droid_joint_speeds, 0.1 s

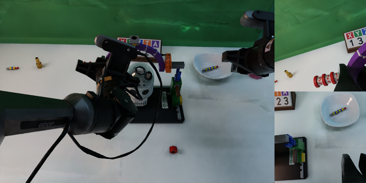R joints 12 91 -69 -6 33 20, 425 -219 177, 60 6 -80, -4 -99 -10, 17. L joints -44 112 -64 -76 -52 70, 455 99 155, 94 16 -29, 4 -92 -39, 15. Camera 17 30 537, 67 -1 -75, 1 -100 3

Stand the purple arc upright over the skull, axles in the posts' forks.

[0.00, 0.00, 0.00, 0.00, 0.00, 0.00, 0.82, 0.01, 0.03, 0.00, 0.03, 0.00, -0.04, 1.00]
